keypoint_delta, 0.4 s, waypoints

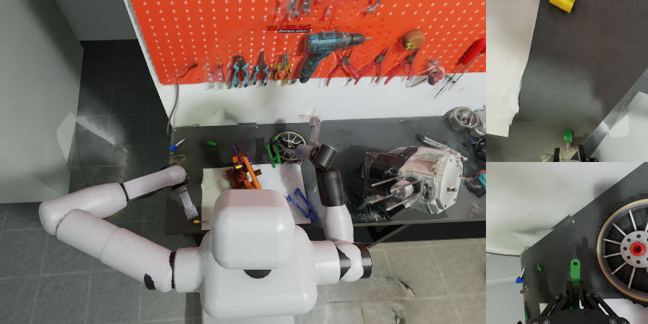R 144 1049 644, -56 61 56, 64 75 -17, 9. L -256 1099 510, -18 90 40, -90 1 -43, 26. Camera 1152, 1 88 47, 100 -1 0

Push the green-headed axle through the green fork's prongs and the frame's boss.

R413543531447434470419428472 L500500500495500498503500503
